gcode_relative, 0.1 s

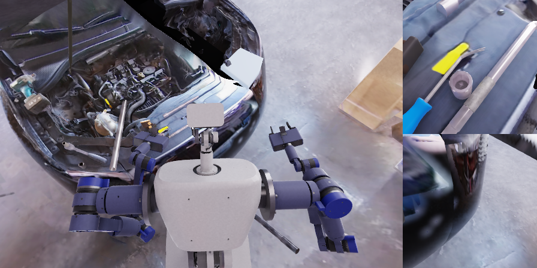R 444 -421 45, 94 2 -34, 13 -95 29, 82. L 395 234 100, 73 -23 -64, -29 -96 0, 82. Camera -157 14 1156, 46 0 -89, -3 -100 -2

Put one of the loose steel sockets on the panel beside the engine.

T2 G91 G1 X-0.4 Y-1.8 Z0.9
